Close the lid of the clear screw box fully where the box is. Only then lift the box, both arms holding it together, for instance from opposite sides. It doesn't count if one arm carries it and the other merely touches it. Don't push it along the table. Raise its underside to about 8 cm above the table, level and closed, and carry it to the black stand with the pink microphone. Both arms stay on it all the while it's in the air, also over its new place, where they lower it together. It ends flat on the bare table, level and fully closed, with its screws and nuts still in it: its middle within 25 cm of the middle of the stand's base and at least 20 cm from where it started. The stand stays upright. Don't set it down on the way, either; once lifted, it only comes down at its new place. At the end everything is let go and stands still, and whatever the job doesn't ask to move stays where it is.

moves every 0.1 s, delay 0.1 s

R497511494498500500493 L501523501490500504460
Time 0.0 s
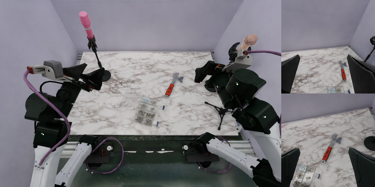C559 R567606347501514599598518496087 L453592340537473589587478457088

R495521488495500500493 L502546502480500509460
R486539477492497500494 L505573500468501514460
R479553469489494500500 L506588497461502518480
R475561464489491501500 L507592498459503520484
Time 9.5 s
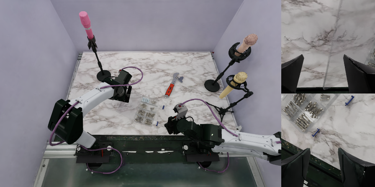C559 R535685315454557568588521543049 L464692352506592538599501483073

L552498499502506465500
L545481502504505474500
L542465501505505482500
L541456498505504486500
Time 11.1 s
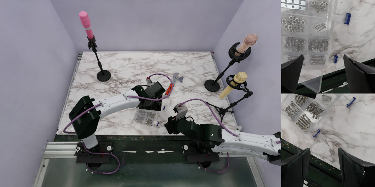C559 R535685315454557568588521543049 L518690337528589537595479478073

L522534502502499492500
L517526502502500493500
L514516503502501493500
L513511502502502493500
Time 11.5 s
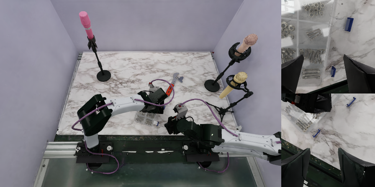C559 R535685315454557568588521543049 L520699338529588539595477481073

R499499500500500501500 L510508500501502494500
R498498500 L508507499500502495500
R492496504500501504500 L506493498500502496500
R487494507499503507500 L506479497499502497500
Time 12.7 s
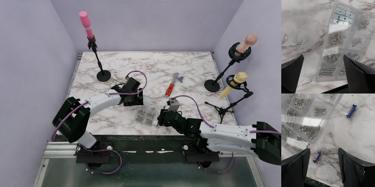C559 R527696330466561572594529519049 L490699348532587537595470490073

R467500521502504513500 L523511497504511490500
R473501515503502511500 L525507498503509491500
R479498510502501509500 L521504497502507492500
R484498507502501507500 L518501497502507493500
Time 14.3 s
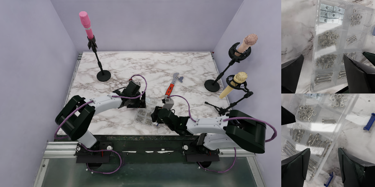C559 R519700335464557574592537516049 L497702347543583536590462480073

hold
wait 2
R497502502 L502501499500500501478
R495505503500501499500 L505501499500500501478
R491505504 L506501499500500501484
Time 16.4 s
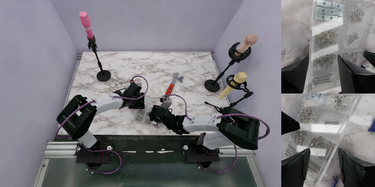C559 R516701337465557574592538514049 L497703346541584536591464479052

R491488501502499504500 L508491503501500497500
R491489501502499504500 L508491503501500497500
R491490502502499504500 L507491503501500497500
R491490503502499504500 L507492503501500497500
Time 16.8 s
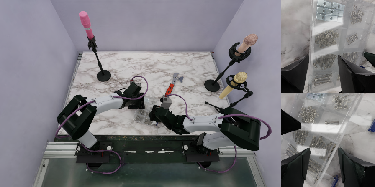C559 R516700336465557574592538514049 L497703346541584535591464480052

R492491503502500504500 L507492503501500497500
R492491503502500504500 L507493503501500497500
R492491503502500504500 L507493503501500497500
R492491503502499504500 L506495503501500497500
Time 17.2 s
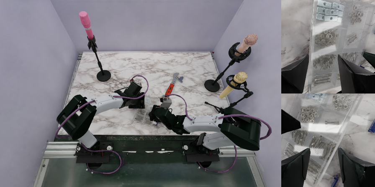C559 R516700337466557575592537514049 L498702347541584536591464480053

R491492502502499505500 L506496502501500497500
R491492502502499505500 L505496501501500497500
R491492502502499505500 L505496501501500497500
R485489501502497506500 L507499495498501497500
R479487501503495507500 L508501489496502498500
R478486501504494506500 L509499490497503499500
R477484503506494506500 L510497492498503499500
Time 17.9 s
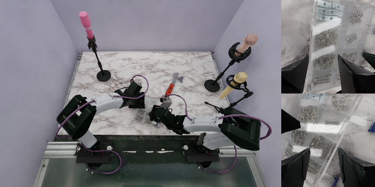C559 R516700336465557574592537514049 L497703346540585535591464481053

R479478504506495505500 L512486494500503497500
R481473504506495506500 L514475496503503496500
R483468504505496506500 L513470494502504495500
R485464502504496506500 L513465493502504495500
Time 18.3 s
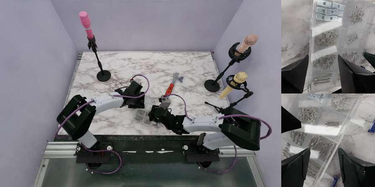C559 R515698336465556575592535517050 L497700346538586535592467481053

R487458502503496505500 L512459492501504494500
R488455501502497505500 L512457492500504495500
R488452501501497505500 L512454492500504495500
R488451501501497506500 L512453492500504494500
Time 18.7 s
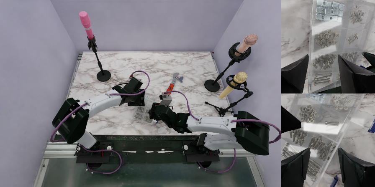C559 R515687337465555576592534518050 L497690346538585536592467481053

R485455502502497507500 L513458493501505493500
R483460503502496509500 L515463495502505493500
R483471503502497509500 L515475495501505493500
R483480503502497509500 L515484495501505493500
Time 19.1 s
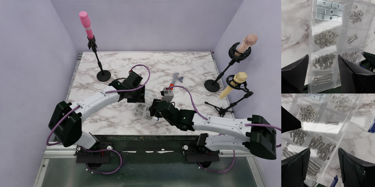C559 R515678337465554576592534518050 L497680347538585537592467481053

R483484502502496508500 L515489495501505493500
R483486502502496508500 L515490495501504493500
R483486502502496508500 L515490495501505493500
R483486502502497508500 L515490495501505493500
R483486503502497508500 L515490495501504493500
R483486503502497508500 L515490495501504493500
R482492505500496506500 L510505495498505495500
R481499507498495504500 L505519495496506496500
R481503508497495502500 L503527495495506497500
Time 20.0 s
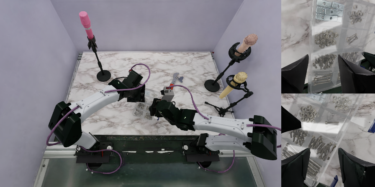C559 R515677337465555576592534518050 L497680347538585537592467481053

R469500515498492505500 L493522498495505496500
R458494520500490507500 L486514499495504496500
R458489520502491509500 L487506500497504495500
R452488522503489509500 L480504502497502496500
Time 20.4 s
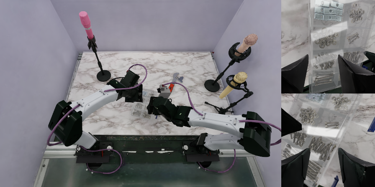C559 R510680341464558573592533520050 L491683350537586536593467484053

R448489523503486509500 L474505501496500496500
R454490518502487509500 L481506497496502496500
R452491520502485508500 L478507497495500496500
R452493519501483507500 L477508496494500496500
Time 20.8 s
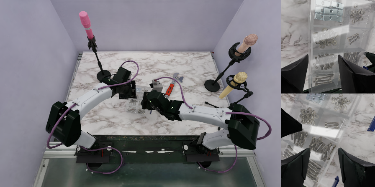C559 R502679347459557572591533525050 L482683354534586539594467489053

R445495523501481507500 L470509499493497496500
R441496524501479507500 L465509501493496496500
R445500520499479506500 L469507505494497495500
R449504517498479504500 L474505509495498495500
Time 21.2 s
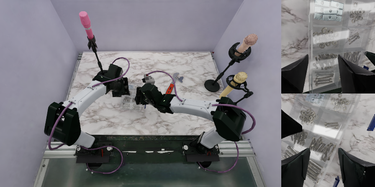C559 R490679356452557566588534534050 L470683360530586541594467501053

R460505509498482503500 L485504505496501495500
R460508508497482502500 L485504507496501495500
R459510508497482502500 L483504509497501494500
R452511513498483504500 L479514511497500494500
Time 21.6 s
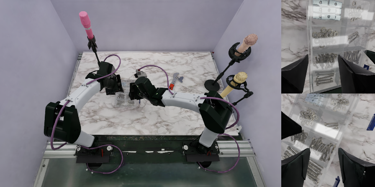C559 R481679363446557562584534542050 L460683365527586543594467508053

R449513514499483506500 L479525511497500494500
R459513507499485506500 L490527506498503494500
R469524501499487505500 L498533502498505493500
R477534494498488504500 L502537498499505493500
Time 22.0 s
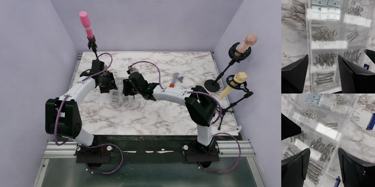C559 R472683370443557559582534547050 L452687370524586545593466514053

R480538491498489504500 L504539496498505494500
R485546487497490503500 L506543493497505494500
R490549484496490503500 L508543490497505494500
R493544482496490503500 L510538488497506494500
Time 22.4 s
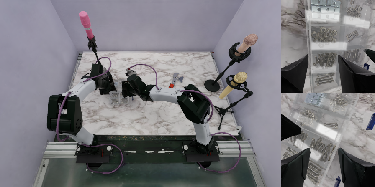C559 R470692371442557558581534548050 L450696371525586545593466514053

R494539481496491502500 L510532486496506494500
R494533481496491502500 L510527487496505495500
R495530482494493503500 L509524487496505494500
R496532481492494503500 L509525485496505494500
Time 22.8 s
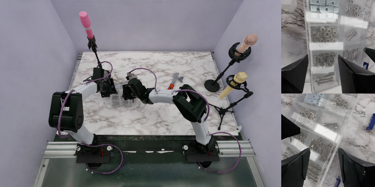C559 R471698370442557558581534548050 L450702370525586544593465514053

R497534480490495503500 L509525483495505493500
R499534479489496502500 L509524481494505492500
R501535478488496501500 L509522479493505492500
R502537477488496501500 L509523478492505493500
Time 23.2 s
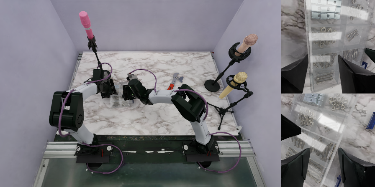C559 R470699371441556558581536547050 L450704371527585545592463514053

R502531477489495500500 L509518478492505494500
R501525478489494500500 L509514477491505495500
R501526477490494499500 L509514477491505495500
R501526477490494499500 L509515477491505495500
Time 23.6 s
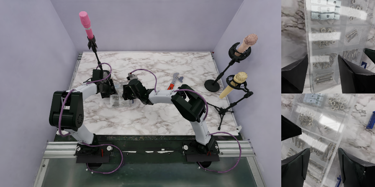C559 R470699371441556558581537546050 L450704371527585546592463514053

R501526477490494499500 L509515477491505495500
R501526477490493499500 L509514477491505495500
R501526477490494499500 L509515477491505495500
R501526477490494499500 L509514477491505495500
R501526477490494499500 L509515477491505495500
R501526477490494499500 L509514477491505495500
R518532485491498493537 L495519476490502501534
R535538494492503487537 L481523474489499507534
R536526494494503488529 L480513477491499507526
R538514495495503489500 L479503481493498507500
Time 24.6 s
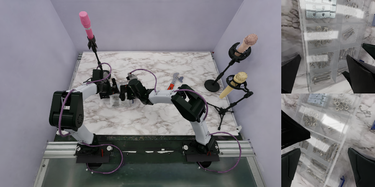C559 R469699370439555557579539547086 L451704370531584545591460512086

R546501489495502491500 L482488476494499506500
R555489485496502492500 L483473473495499506500
R561491482496501492500 L486467470496499505500
R561499481495501491500 L489470466495499505500
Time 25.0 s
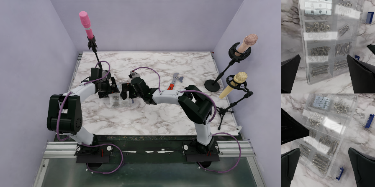C559 R475686369437549560578542547086 L451693370531582549591459511086

R552516482494500489500 L490487466492499505500
R544530482492499487500 L491501466490499505500
R536541485491499486500 L490513472489499505500
R533546487491499485500 L489517476489499505500
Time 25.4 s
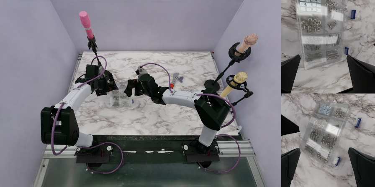C559 R480677367435545562576543548086 L451685366531580551590459510086

R531546488491500485500 L489518479490499505500
R531545489491500485500 L489517480490499505500
R531544490491500485500 L489517481491499505500
R530544489491500485500 L489517481491499505500
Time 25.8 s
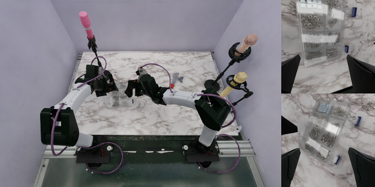C559 R481678367435546561576543549086 L451685365531581549590459511086

R528540490492500486500 L490515483492499505500
R521530491493500489500 L491514486494500505500
R511518493495500493500 L493512489495500504500
R505509496497500497500 L495510493497500503500
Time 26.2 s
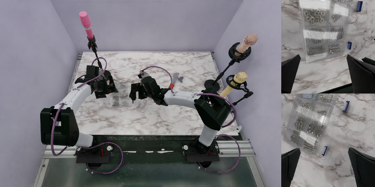C559 R488688364441557558581537546086 L450687362529585545591461513086

R501504498 L496506496
L498503499
hold
hold
